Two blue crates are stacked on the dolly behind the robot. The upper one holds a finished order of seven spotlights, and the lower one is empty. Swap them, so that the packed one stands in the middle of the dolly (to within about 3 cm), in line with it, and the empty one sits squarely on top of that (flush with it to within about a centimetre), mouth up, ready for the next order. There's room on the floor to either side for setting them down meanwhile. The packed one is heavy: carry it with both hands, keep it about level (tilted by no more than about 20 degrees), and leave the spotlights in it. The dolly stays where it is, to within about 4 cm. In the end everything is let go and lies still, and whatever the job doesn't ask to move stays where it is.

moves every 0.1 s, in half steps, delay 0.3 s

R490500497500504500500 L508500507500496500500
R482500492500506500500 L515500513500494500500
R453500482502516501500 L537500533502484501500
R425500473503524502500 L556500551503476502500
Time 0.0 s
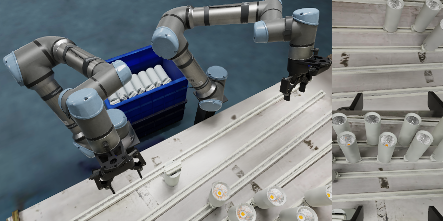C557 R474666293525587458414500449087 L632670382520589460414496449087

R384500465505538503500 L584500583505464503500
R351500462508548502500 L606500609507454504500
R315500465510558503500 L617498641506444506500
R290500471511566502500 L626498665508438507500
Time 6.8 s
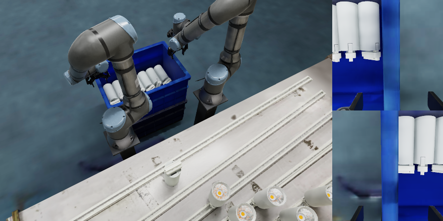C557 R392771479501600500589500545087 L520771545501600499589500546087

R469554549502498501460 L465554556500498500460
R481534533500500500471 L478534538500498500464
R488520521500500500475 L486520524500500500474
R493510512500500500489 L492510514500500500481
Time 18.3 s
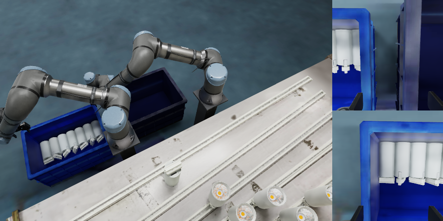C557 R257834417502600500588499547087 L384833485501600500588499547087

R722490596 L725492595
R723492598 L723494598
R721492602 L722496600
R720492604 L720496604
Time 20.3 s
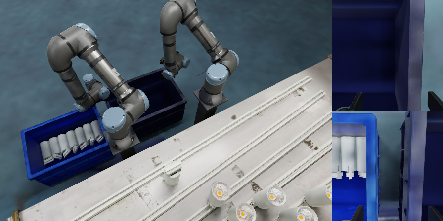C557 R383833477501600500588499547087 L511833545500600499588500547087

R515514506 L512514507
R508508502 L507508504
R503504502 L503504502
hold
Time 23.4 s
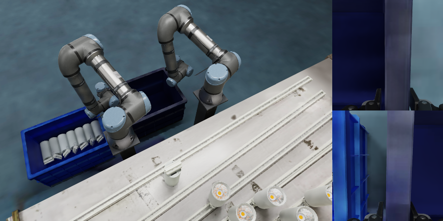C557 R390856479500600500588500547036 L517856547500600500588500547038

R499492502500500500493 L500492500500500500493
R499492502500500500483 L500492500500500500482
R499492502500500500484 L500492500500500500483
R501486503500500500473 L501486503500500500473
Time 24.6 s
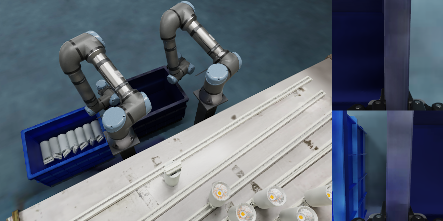C557 R396849481500600500588499547027 L523849550501600500588499547027

R710490600 L709488598
R713494602 L713492602
R717496604 L718494603
R719496605 L718494603
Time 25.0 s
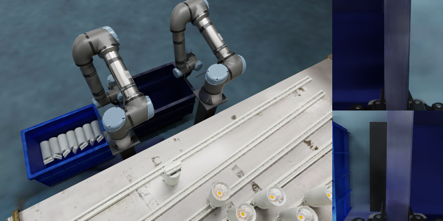C557 R414847490501600500588499547027 L542846559501600500588499547027

R719496605 L720494604
R719496605 L720494604
R720494606 L720494604
R720494606 L721494605
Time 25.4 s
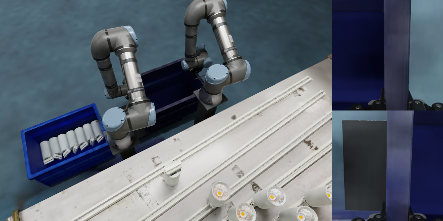C557 R443847504500600500588500547027 L571846572501600500588500547027

R721496605 L721492605
R722498603 L721494605
R723498601 L722494603
R723498601 L723496601
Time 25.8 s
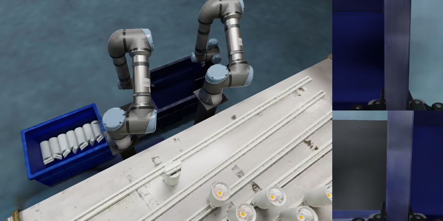C557 R466846515500600500588500547027 L593846583500600500588500547027

R723498601 L723496601
R723502601 L722500600
R722506600 L722504600
R720518599 L720516599
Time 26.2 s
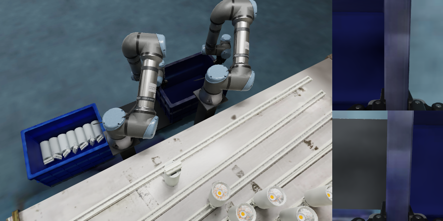C557 R495846529500600501588500547027 L623846597500600500588500547027

R720530599 L720528599
R710556596 L710554596
R703578592 L703576592
R673606577 L672604578
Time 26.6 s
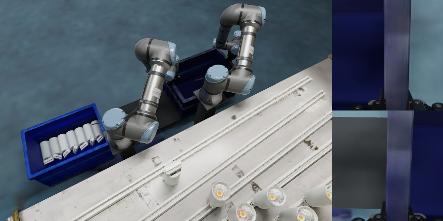C557 R521848541500600500588500547027 L649847609500600500588500547027

R641628563 L643626564
R599630541 L600628544
R566626526 L565624528
R538600515 L538598515
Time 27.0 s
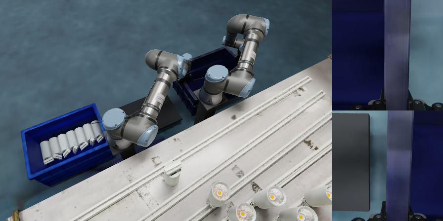C557 R544859552500600500588500547027 L672858620500600500588500547027

R521574508 L522574510
R511546504 L512546507
R506526501 L507524504
R503512502 L505510503
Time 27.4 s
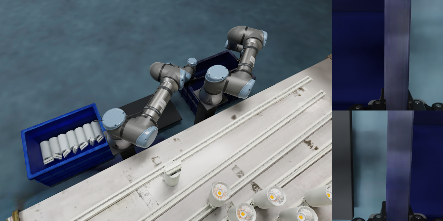C557 R551873555500600500588500547027 L679872623500600500588500547027

R503504502 L505502503
L505498503
L505496503
L505496503
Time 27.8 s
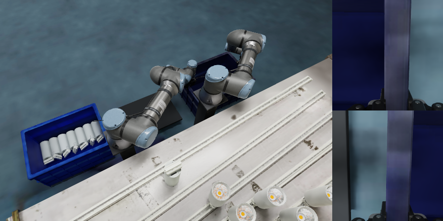C557 R552876555500600500588500547027 L679876623500600500588500547027

L503496502
L502496504
hold
hold
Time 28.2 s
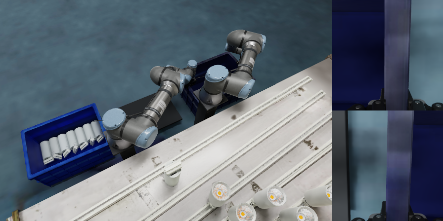C557 R552876555500600501588500547027 L680876623500600500588500547027

R498500499 L500500500
R499502497 L500502500
R498504496
R498504496 L498504499
R496506495 L498506496
R498506496 L498506499
R496508495 L498506496
R500500500 L500500500
hold
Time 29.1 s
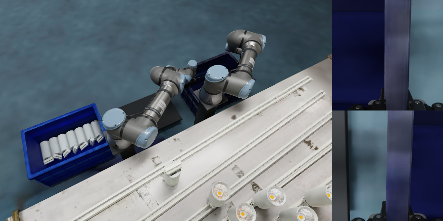C557 R552877555500600501588499547027 L680876623500600500588500548027

hold
hold
hold
hold
R500500500500500500538 L500500500500500500539
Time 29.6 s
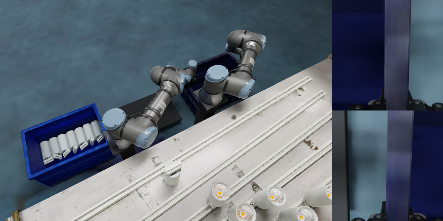C557 R552877555500600501588500547027 L680876623500600500588500548027

R500500500500500500538 L500500500500500500539
R500490500500500500538 L500488500500500500539
R500478500500500500538 L500478500500500500539
R497446498500500500529 L497446498500500500538
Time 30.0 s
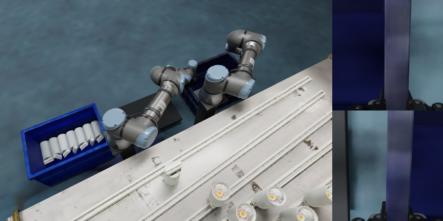C557 R552876555500600501588500547027 L680876623500600500588500548027

R493416496501500498515 L491422492500500500522
R458390480 L456396477500500500508
R424372463 L422378462
R379384442 L374390439
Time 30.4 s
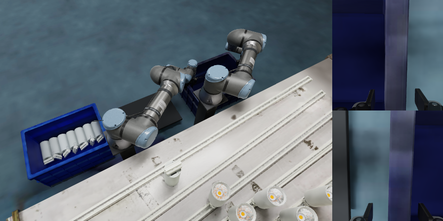C557 R552873555500600501588500547065 L680872623500600501588499548066

R342402422 L338406420
R315430409500500500522 L312436406499500502522
R299454400500500500522 L296458397499500502522
R290472395500500500522 L288478392499500502522
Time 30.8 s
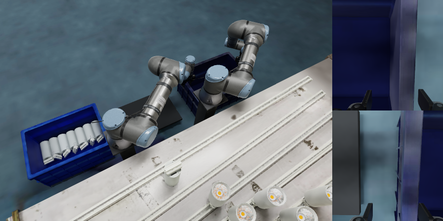C557 R544861552500600501588499547065 L672859620501600501588499547066

R287484393500500500522 L284488390500500500522
R285490392500500500507 L283494389500500500514
R285492392 L281498388
R285494392 L283500389
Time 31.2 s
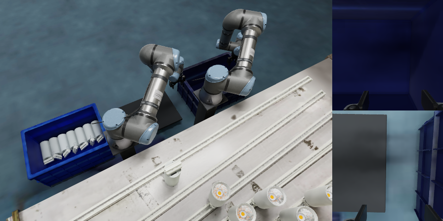C557 R518854539500600501588499547087 L646853608500600501588499547087

R285494392 L283500389
R285494392 L283500389
R285496392 L283500389
R285496392 L284500387
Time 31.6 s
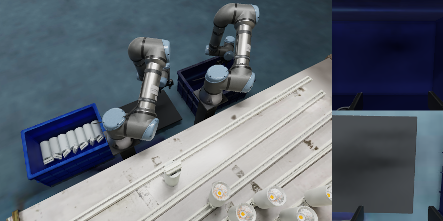C557 R492854527500600501588499547087 L620853595500600501588499547087

R287496393 L285500388
R287496393 L285500388
R287496393 L285500388
R287496393 L285500388
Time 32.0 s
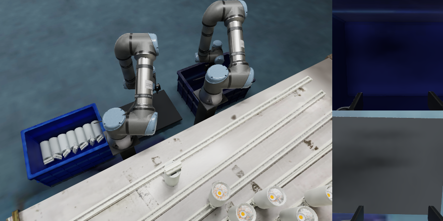C557 R465854514500600501588500547087 L593853583500600501588499547087

R287496393 L287502384
R288496392 L287502384
R287498389 L287504384
R288500387 L287504384
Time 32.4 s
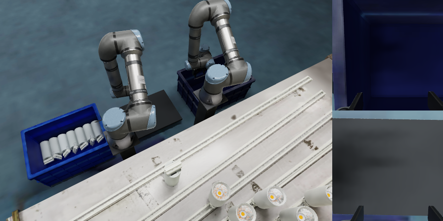C557 R443853504500600501588499547087 L570852572500600501588499547087

R287500389 L288504383
R289500390 L290504384
R289500390 L290504384
R289500390 L290504384
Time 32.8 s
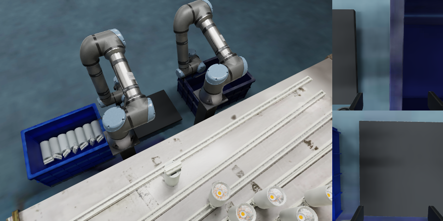C557 R416853491500600501588499547087 L544852560500600501588499547087

R289500390 L290504384
R289500390 L289504385
R289500390498502499500 L287502389497500501500
R286500391 L287500389
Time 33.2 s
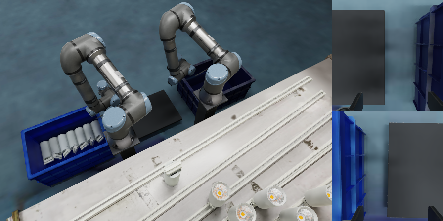C557 R390853479500600501588500547087 L518852547500600501588499547087

R285498392 L287500389
R285498392 L285500388
R283498391 L285500388
R283498391 L285500388
